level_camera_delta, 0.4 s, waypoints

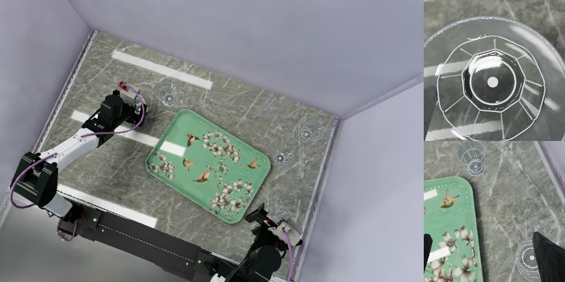R 189 835 -83, 54 44 72, 78 6 -62, 86. L -309 1081 320, 34 67 66, 89 1 -46, 86. Camera 1121, 0 99 17, 100 0 0

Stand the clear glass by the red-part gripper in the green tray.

L503501503501501498500
